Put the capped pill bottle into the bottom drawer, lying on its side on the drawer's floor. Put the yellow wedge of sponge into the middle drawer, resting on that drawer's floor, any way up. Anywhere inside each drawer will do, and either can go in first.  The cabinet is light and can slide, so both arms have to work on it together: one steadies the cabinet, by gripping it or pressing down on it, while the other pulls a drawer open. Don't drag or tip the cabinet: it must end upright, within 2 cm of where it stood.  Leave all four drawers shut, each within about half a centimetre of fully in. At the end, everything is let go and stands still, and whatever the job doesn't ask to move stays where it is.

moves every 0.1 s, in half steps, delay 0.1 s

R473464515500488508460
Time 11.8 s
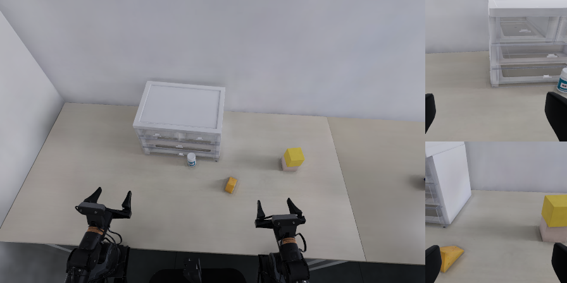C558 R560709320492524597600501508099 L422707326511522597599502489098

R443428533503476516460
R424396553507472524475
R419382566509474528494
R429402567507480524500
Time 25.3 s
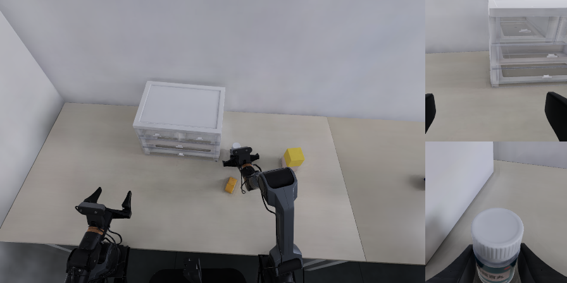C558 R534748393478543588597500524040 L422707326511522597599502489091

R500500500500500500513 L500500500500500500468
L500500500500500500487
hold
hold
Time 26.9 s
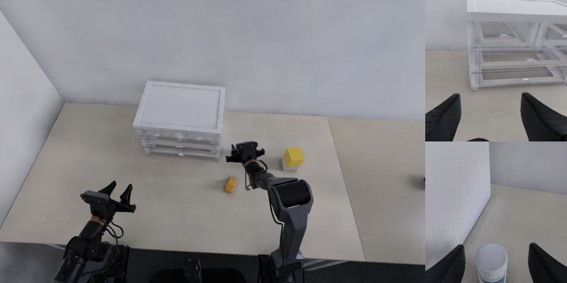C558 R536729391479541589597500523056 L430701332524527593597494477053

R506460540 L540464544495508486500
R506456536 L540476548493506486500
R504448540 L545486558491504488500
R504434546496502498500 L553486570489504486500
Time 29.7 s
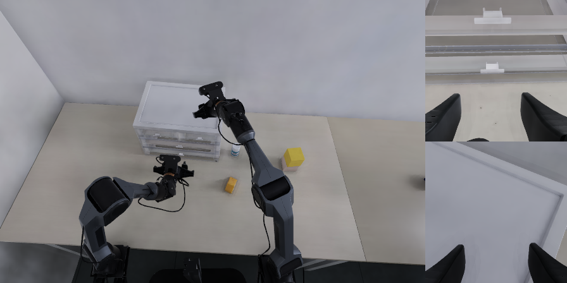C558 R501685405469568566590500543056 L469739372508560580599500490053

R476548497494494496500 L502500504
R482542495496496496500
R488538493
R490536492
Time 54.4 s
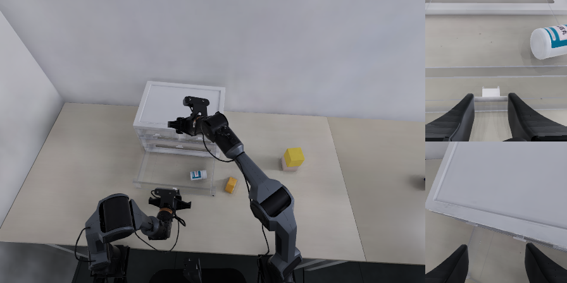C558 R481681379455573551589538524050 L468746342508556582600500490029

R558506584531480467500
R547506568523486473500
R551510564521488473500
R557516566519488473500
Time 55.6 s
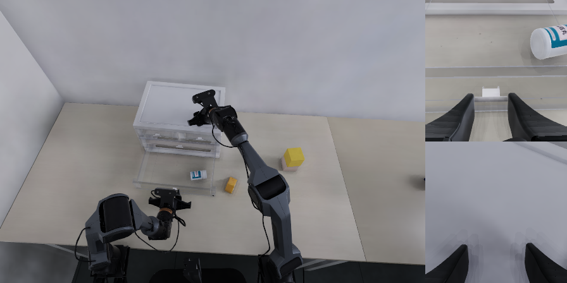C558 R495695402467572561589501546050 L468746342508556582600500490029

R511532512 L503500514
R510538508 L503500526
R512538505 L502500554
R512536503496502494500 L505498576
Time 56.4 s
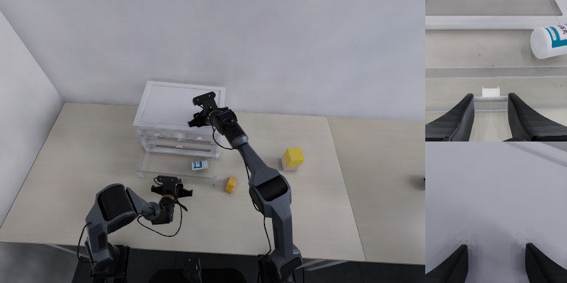C558 R495696404466568564589501546050 L469746356508558581600500490029

R512534503494502494500 L510498594
R512534501494502494500 L510498590
R510532502494500494500 L508498580
R510532500494500494500 L507498562
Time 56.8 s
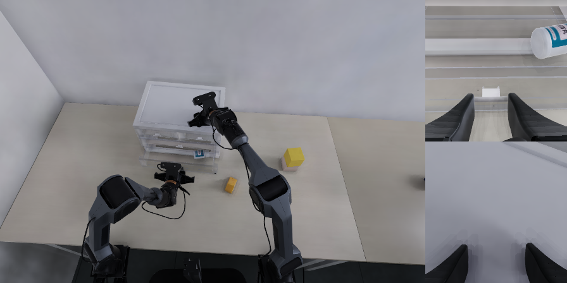C558 R495696404466568565589501546050 L470746370508558581600500490029

R510530500494500494500 L506498552
R510530500494500494500 L506498544
R510530500494500494500 L506498540
R510530500494500494500 L506498536
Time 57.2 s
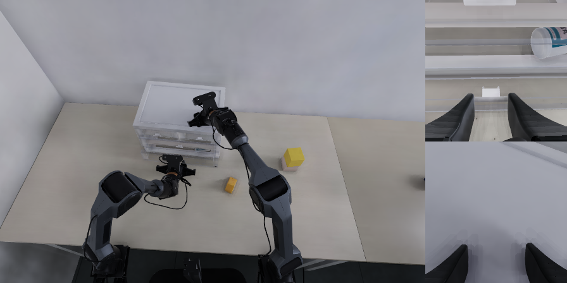C558 R495696404466568565589501546050 L470746378508558581600500490029

R510530500494500494500 L503498532
R510530500494500494500 L503498524
R510530500492500494500 L503498522
R510530500492500494500 L503498522
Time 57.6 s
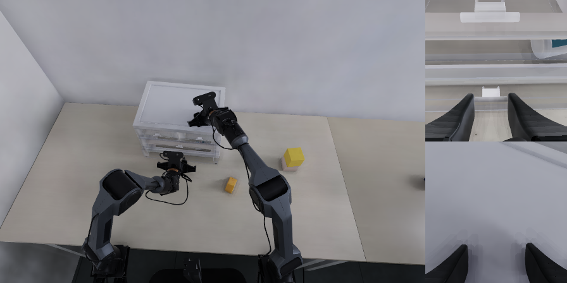C558 R495696404466568565589501546050 L471746381508558581600500490029

R510530498494500494500 L505498526
R510530498494500494500 L505498526
R510530500492500494500 L503498520
R510530500492500494500 L503500512
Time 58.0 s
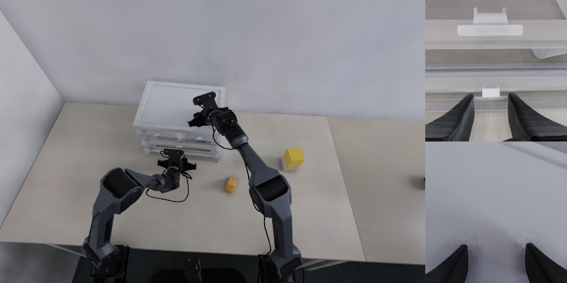C558 R495696404466568565589501546050 L471746384508558581600500490029

R510530498492500494500 L502500510
R510528500494500494500 L502500510
R510530500494500494500 L502500510
R510530498492500494500 L502500510
R510530498492500494500 L502500508
R510530498492500494500 L502500508
R510530498492500494500 L502498508502500500524
R510530498492500494500 L502500508502500500524
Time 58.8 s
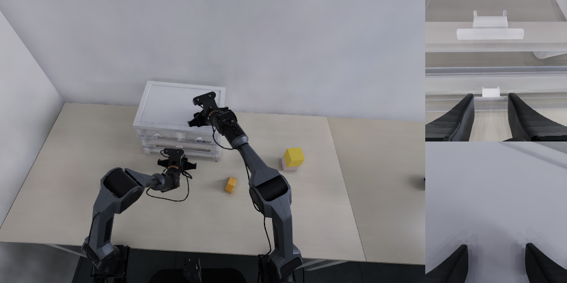C558 R495696404466567565589501546050 L471747384508558581600500490033

R510530498492500494500 L502496508504500500515
R510530500492500494500 L503482512508500500500
R510530498492500494500 L503478512508498498500
R510530498492500494500 L500480510508498500500
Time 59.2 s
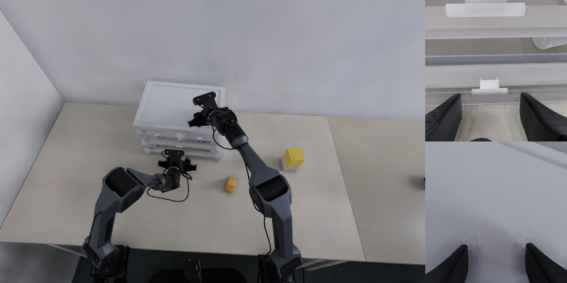C558 R495696404466567565589501546050 L471749384508560580599501489051

R510530500492500494500 L500486508
R510530498492500494500 L497478478
R510530498492500494500 L494472448
R510530500492500494500 L494438452
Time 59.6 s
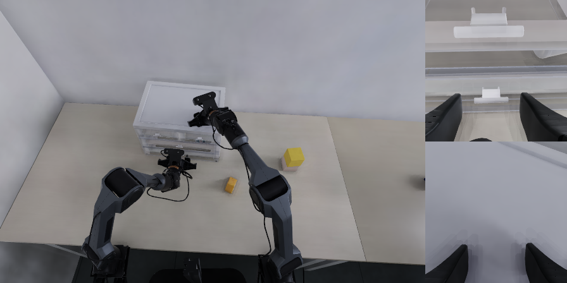C558 R495696404466567565589501546050 L471746383507557582599501490051

R510530498492500494500 L495410470
R510530498492500494500 L499410512
R510530500492500494500 L504426540
R510530500492500494500 L508460534
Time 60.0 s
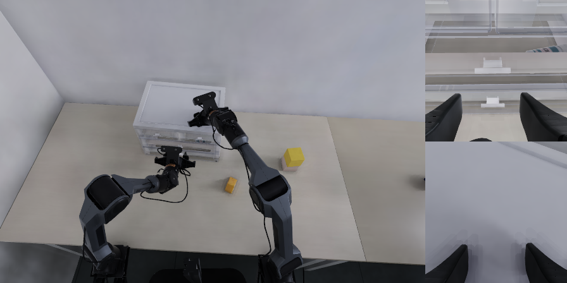C558 R495696404466567565589501546050 L471732382507556583600501491051

R510530498492500494500 L503484514
R510528500494500494500 L504500498494502498500
R510528500494500494500 L504500496
R510530498492500494500 L506500496
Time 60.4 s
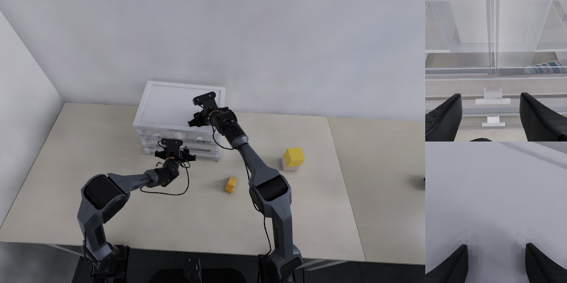C558 R495696404466567565589501546050 L471729385506557582600502491051

R510530498492500494500 L504498498
R510530498492500494500 L504498498
R510530498492500494500
R510530498492500494500
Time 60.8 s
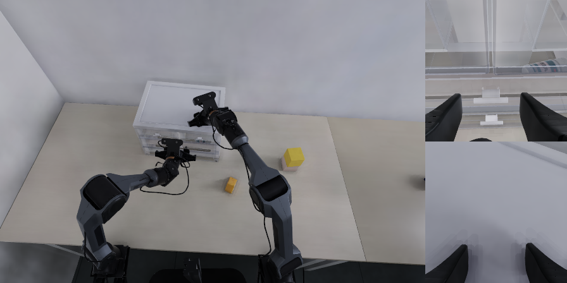C558 R495696404466567565589501546050 L471729385507558581600501490051

R510530498492500494500
R510530498492500494500
R510530498492500494500 L500500500500500500467
R510530498492500494500 L500500500500500500467
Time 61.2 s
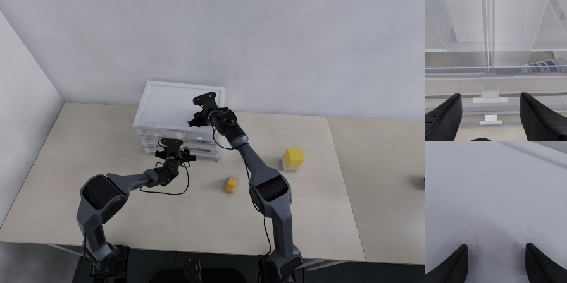C558 R495696404466567565589501546050 L471729385508558581599501490044

R510530498492500494500 L500500500500500500481
R510530498492500494500 L500500500500500500490
R510530498492500494500 L500500500500500500490
R510530498492500494500 L500500500500500500490
R510530498492500494500 L499500484
R510530498492500494500 L499502468
R510530498492500494500 L491502442
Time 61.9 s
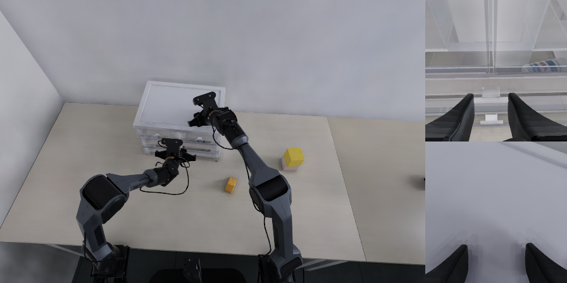C558 R495696404466567565589501546050 L471729384508558581600501490029

R510530498492500494500 L491504422
R510530498492500494500 L491502422
R510530498492500494500 L488502420
R510530498492500494500 L488502416
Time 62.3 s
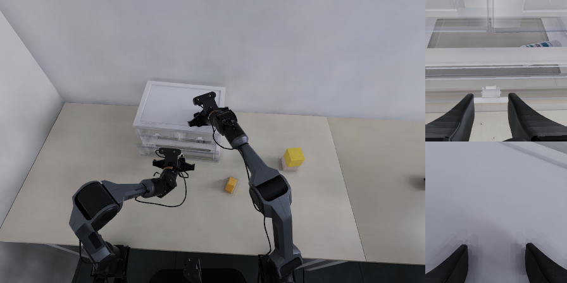C558 R495696404466567565589501546050 L470729373508558581600501490029

R510530498492500494500 L488504412
R510530498492500494500 L491502436
R510530498492500494500 L489502436
R510530498492500494500 L489502428
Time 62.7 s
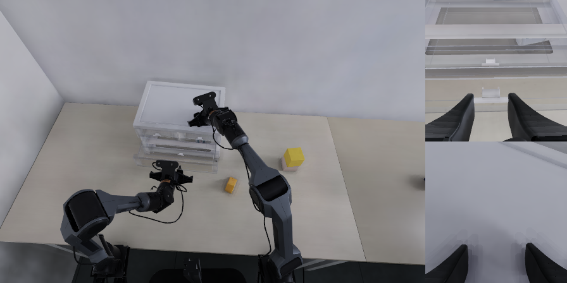C558 R495696404466567565589501546050 L469729360508558581600501490029

R510530498492500494500 L488502414
R510530498492500494500 L488502414
R510530498492500494500 L488502418
R510530498492500494500 L490502448
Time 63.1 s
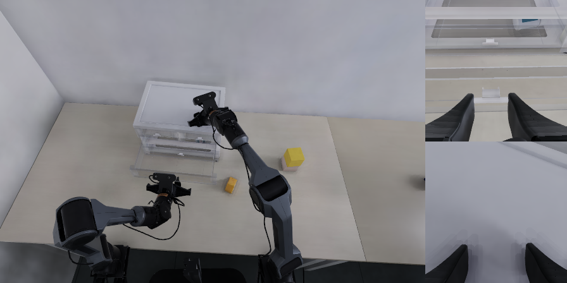C558 R495696404466567565589501546050 L468729347508558581600501490029

R510530498492500494500 L493502474
R510508498492500494500 L494500492
R510488498492500494500 L494500496
R512458495492502496500 L494500496
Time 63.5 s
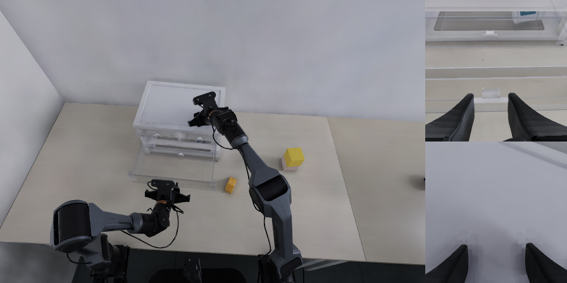C558 R495696404466568565589501546050 L467729343508558581600501490029

R514432493494502498500 L494500496
R512428493 L496500498
R523426475498508510500 L496500500
R534426456495514518500 L496500500
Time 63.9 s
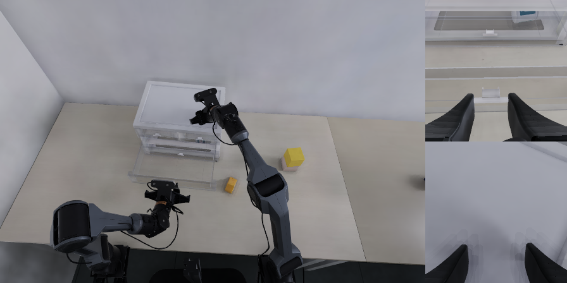C558 R498694403470575559590501544050 L467729342508558581600501490029

R536432452493516520500
R538442444491520522500 L496500502
R539454434489522523500 L496500502
R529460443491518520500
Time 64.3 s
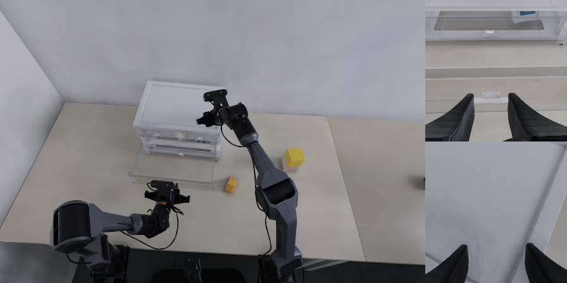C558 R506691395472579555593509535050 L467729342508558581600501490029

R530472445489518521500
R529482443487520521500
R524484451489516519500
R522494451487518517500
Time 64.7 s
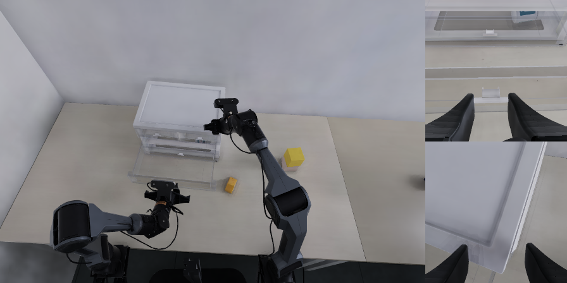C558 R512693386473583549596517524050 L467729342508558581599501490029

R522502449485518517500
R518500455487518515500
R516506455487518515500
R516512453485518513500
